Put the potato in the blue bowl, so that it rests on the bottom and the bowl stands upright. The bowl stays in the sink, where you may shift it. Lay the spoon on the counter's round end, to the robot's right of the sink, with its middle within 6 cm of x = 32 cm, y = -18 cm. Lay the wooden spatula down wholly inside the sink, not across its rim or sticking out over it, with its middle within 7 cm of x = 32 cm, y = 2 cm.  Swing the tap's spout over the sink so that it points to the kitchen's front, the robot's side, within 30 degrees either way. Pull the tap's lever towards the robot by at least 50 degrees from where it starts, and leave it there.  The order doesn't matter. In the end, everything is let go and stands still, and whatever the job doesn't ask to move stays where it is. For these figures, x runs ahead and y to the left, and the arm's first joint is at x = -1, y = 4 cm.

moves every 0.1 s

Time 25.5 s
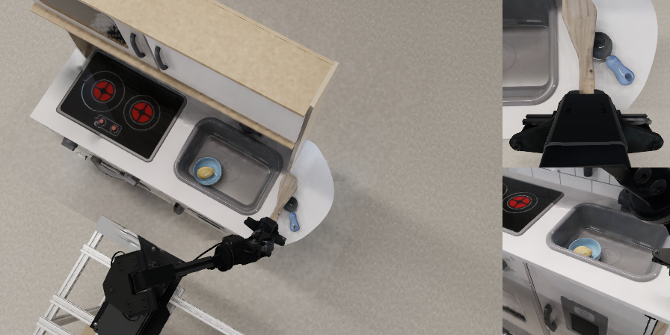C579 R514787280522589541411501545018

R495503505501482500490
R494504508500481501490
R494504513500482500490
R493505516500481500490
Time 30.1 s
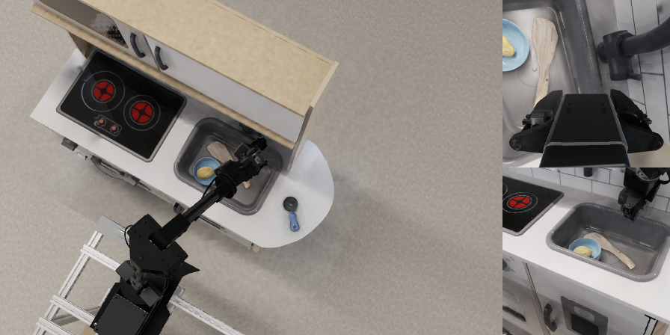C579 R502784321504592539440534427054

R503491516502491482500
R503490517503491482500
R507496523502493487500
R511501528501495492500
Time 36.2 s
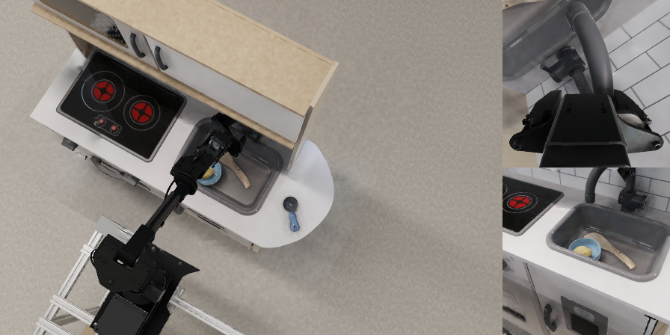C579 R493769329529577557556534424056

R516496489495489490500
R502481483497496496500
R489467478500503501500
R478468483502508504500
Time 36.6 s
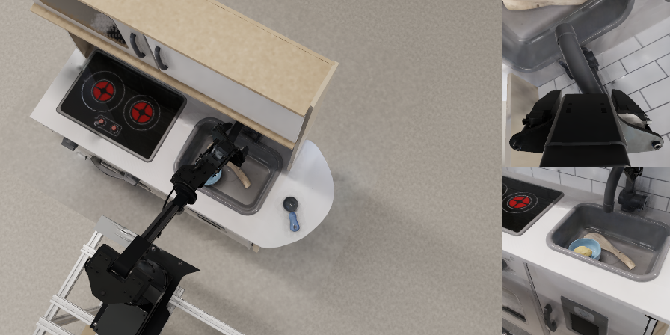C579 R493765321529581552558528424056

R472475491503511506500
R467485496501510508500
R466489499502510509500
R469490500502508508500
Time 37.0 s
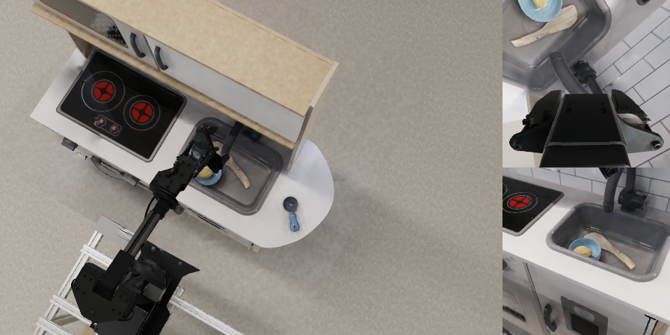C579 R482761318526585546537535414056

R473491500501506506500
R478491500502505505500
R486492501502502502500
R488493501502502502500
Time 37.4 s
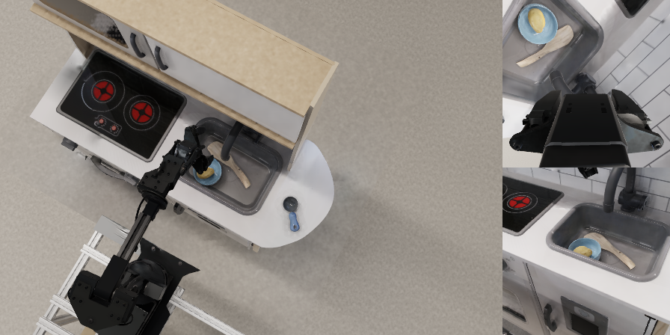C579 R476760317524586544529537412056

R487494500501503503500
R487493500501503502500
R488493501502502501500
R488494501502502502500
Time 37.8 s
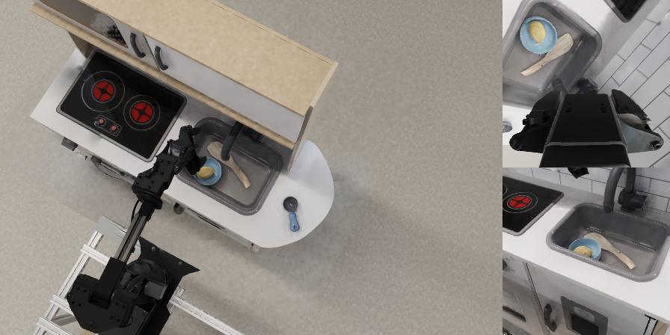C579 R473760317523587543522538410056

R488494500501502502500
R489494500501502502500
R492494501
R495493502
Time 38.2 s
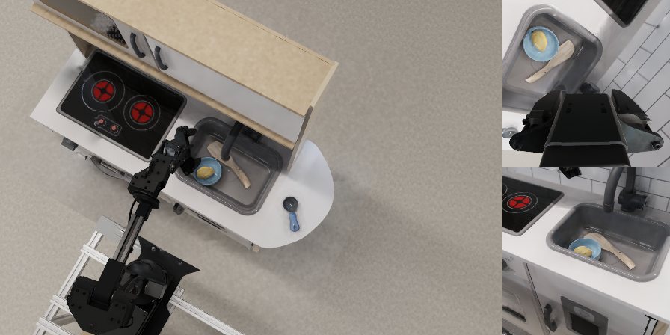C579 R470760316521589541517538409056

R496494502
R496494502
R497493502
R497494502
R497495501
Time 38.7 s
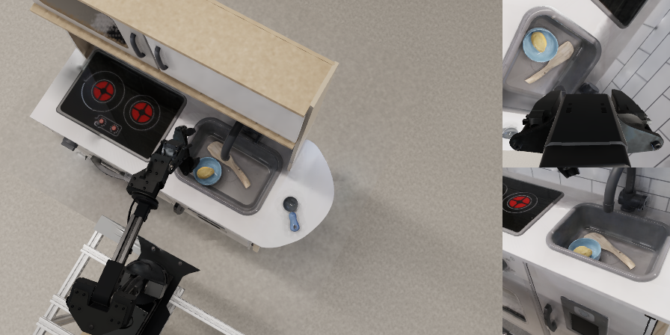C579 R470759316521588542517538409056

R499497501
hold
hold
hold
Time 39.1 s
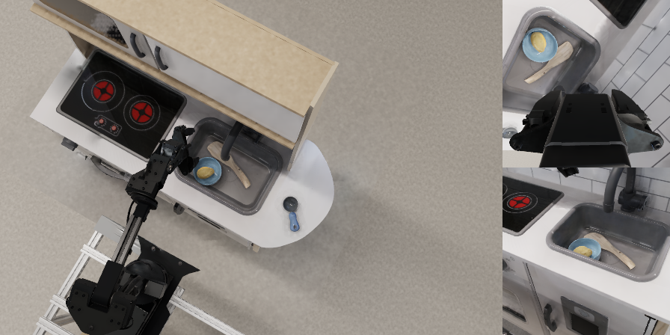C579 R469759316521588542518539409056

hold
hold
hold
hold
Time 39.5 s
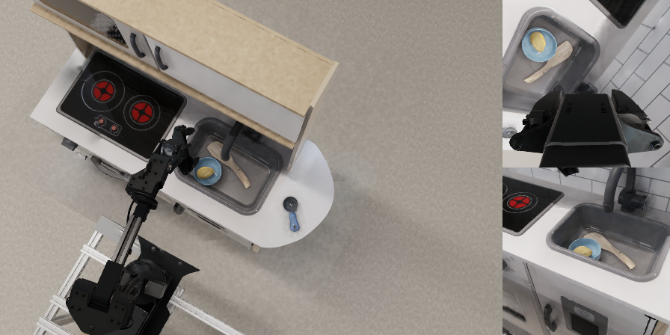C579 R469759317521588542518539410056

hold
hold
hold
hold
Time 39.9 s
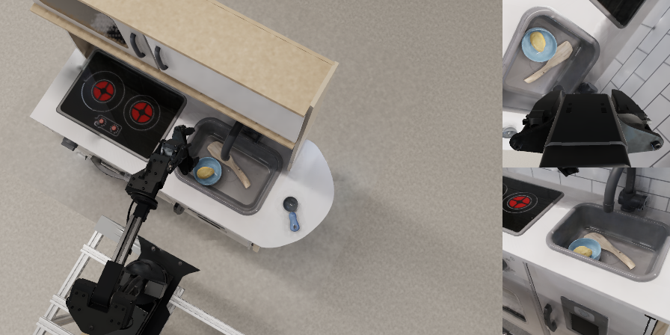C579 R469759317521588542518539410056

done
